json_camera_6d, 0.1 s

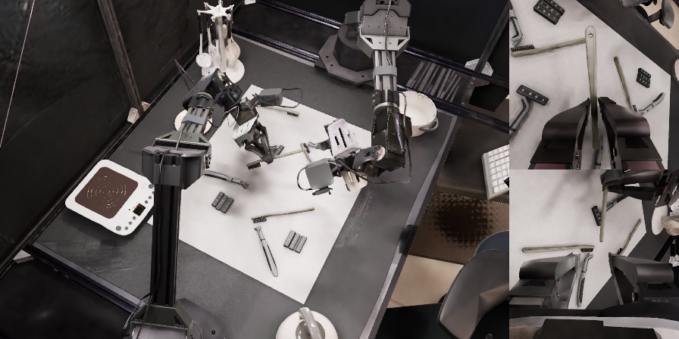R 148 -35 1062, -43 -5 90, -39 -89 -24, 28. L 34 -29 1130, 55 77 32, -12 46 -88, 8. Camera 989, 0 -56 -83
{"right": {"position": [0.148, -0.035, 1.062], "rotation": [-0.814, 0.449, -0.367, -0.386, -0.892, -0.236], "gripper": 0.028}, "left": {"position": [0.034, -0.029, 1.130], "rotation": [0.827, -0.442, -0.348, -0.125, 0.459, -0.879], "gripper": 0.008}}

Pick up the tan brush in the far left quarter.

{"right": {"position": [0.140, -0.037, 1.073], "rotation": [-0.833, 0.440, -0.336, -0.373, -0.894, -0.247], "gripper": 0.028}, "left": {"position": [0.056, -0.042, 1.133], "rotation": [0.806, -0.501, -0.315, -0.090, 0.421, -0.902], "gripper": 0.000}}
